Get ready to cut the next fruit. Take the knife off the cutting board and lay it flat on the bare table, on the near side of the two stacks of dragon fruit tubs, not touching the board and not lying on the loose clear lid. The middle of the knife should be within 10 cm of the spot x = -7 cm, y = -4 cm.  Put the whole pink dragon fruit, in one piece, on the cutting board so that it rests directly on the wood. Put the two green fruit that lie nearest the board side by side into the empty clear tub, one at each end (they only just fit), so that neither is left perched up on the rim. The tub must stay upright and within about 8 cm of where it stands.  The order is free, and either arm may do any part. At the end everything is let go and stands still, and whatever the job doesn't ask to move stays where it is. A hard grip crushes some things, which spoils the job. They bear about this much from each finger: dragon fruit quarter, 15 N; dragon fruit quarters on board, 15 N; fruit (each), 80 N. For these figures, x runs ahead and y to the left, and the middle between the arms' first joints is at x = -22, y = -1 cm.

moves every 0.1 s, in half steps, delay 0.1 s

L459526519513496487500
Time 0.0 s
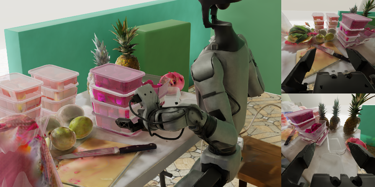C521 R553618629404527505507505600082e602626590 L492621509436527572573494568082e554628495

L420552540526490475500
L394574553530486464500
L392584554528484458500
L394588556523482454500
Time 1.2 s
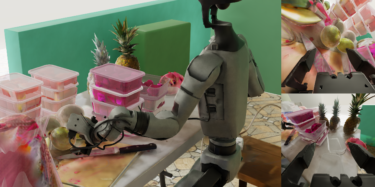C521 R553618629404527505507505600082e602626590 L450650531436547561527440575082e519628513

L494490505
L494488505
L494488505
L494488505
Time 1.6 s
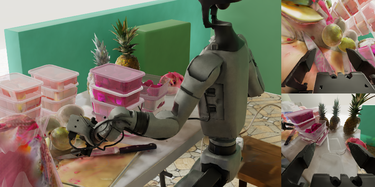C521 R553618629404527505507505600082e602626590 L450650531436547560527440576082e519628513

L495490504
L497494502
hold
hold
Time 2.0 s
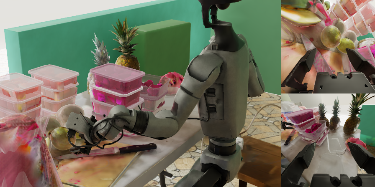C521 R553618629404527505507505600082e602626590 L450649532436547561528441576082e517627513

hold
L480506516500502497500
L462514532499502493500
L458524538498502491500
L466532532497500490500
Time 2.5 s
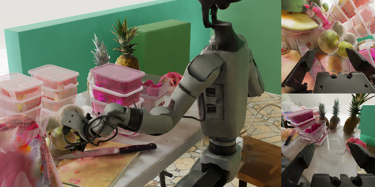C521 R553618629404527505507505600082e602626590 L444649537437547562529440575082e513624515

L471530525498500494500
L474526523
L478524520
L476522521
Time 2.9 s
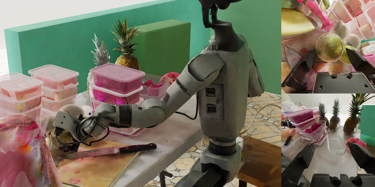C521 R553618629404527505507505600082e602626590 L439653541438549561527440575082e508619518

L485516514
L498514507
L504508502
hold
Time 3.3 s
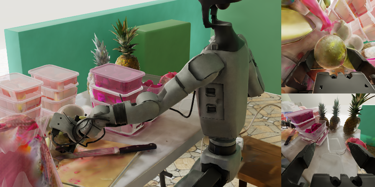C521 R553618629404527505507505600082e602626590 L437655542438549561527441576082e505616518

L501504502499500498460
L501502502500500497460
L501502502499500498460
L501502502499500498460
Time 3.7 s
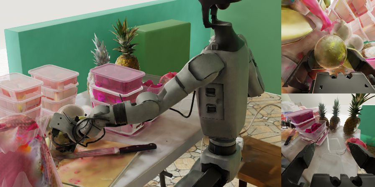C521 R553618629404527505507505600082e602626590 L437655542438549561527440576077e505616518

L501502502500500500460
hold
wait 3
R479512460485482494500 L506478498
R458524421470464488500 L512454493
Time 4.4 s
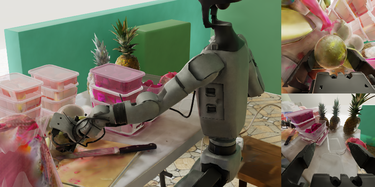C521 R552618628404528503505507600082e603626591 L437655542438550560527441576077e507617517

R449526393462448487500 L541442491499518508490
R452524387461442490500e519482518 L561432493500536523490
R461520388457442493500e518482519 L581438503499552534490
R469516389455442497500 L588442512501560540490
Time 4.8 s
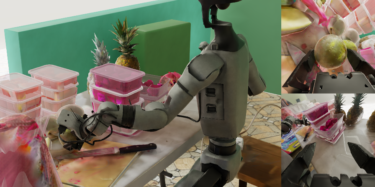C521 R544623608413531462472533590082e603625594 L451649538448549570545446571077e515624511

R475512400450448498500 L596446516502564542490
R482510405449450497500 L602448519503564543490
R487506421452456494500e492494529 L608450522502564542490
R493502437458462492500e496490531 L613454524502564542490
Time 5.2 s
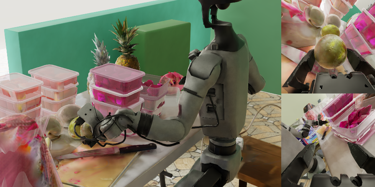C521 R541625595426520435453554570082e603624597 L467646540465541584574457552077e525628503

R495498451465470494500 L615456527501562543490
R494496457468474498500 L615460530501562543490
R497498474480484498500 L614460538501560543490
R502496486489490499500e507486515 L616464544502560542490
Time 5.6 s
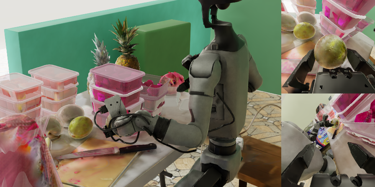C521 R540625588438509422446567551082e602623601 L487641544489537592595477521077e536629497

R501496494e512482516 L613468554506560541490e536488472
R500494497 L610470559509560541490e525486473
R498492497 L607470568514558540490
R500494497 L605470573518558539490
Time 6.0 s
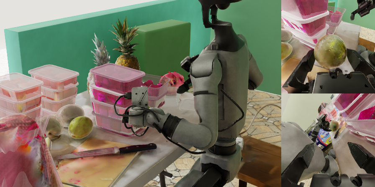C521 R540625588439508421446568549082e603621602 L506637554514534593599500485077e540628494

R502494499 L601476573515556539490
Re509488508 L598480573517556538490e478506514
Re510486510 L593482570517552535490e471506518
L585484563516548530490
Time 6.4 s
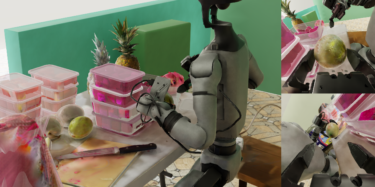C521 R540625588440508421445568549082e603621603 L522633567538531587585525454077e538630498

L570486554516538523490
L559490546513532520490
L534496524509518511490
L515500509504506505490
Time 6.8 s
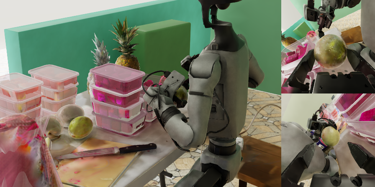C521 R540624588439507421445568549082e604620603 L533631576551531580569540440077e534631502

hold
hold
hold
L500496500
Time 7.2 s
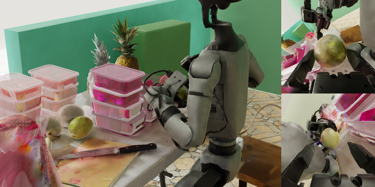C521 R540625588439507421445568549082e604620603 L533631576551531580569540440077e534631503

L498496501
L498496501
hold
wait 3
R487506477
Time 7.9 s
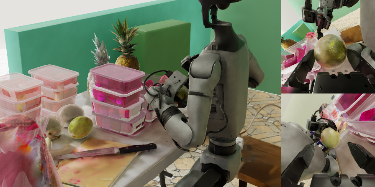C521 R540625588439508421445568549082e603621603 L533631576551531580570540440077e534632503

R475512456
R473512443
R475514446
R477514454
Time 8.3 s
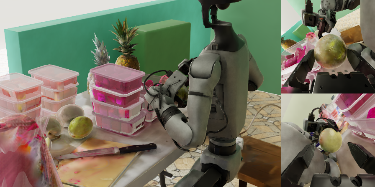C521 R536627580439507421445568548082e601623600 L533631576551531580570540440077e534632503

R479510460
R482508464
R482508464
R487506474
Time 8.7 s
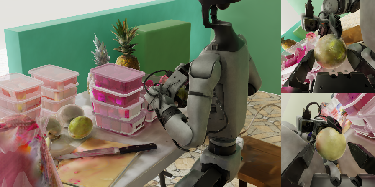C521 R532628574439507421446569549082e599626597 L533631576551531580570540440077e534632503

R495502487
R499500493
R499498496
R499498496502498503460
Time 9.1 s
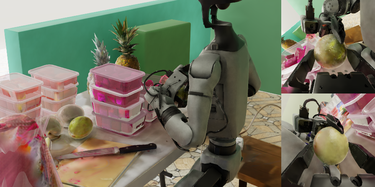C521 R532629573439508421446569549082e599627596 L533631576551531580570540440077e534632503

R499498496502498503460
R499498496501500502460
R499498496501500502460
R499498496501500502460
